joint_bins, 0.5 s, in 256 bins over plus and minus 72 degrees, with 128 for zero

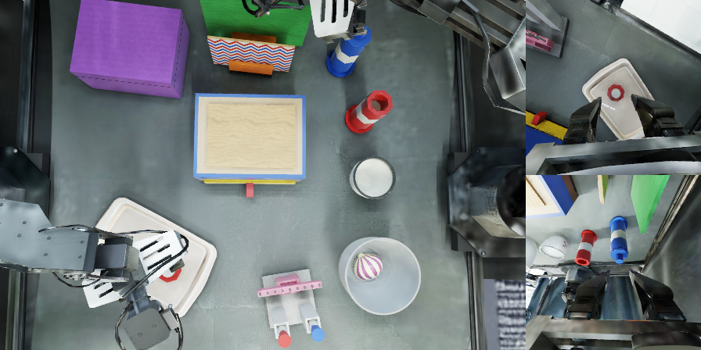R joints -35 31 -29 -16 113 -32, 279 -164 181, -5 -51 -86, 100 -8 -1, 35. L joints -12 -2 40 -22 41 62, -117 153 67, -30 -16 -94, -49 87 1, 60. Camera -5 -1 700, 8 -3 -100, 0 -100 3

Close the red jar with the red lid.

125 119 135 168 132 166 147 126 135 132 123 115 131 249
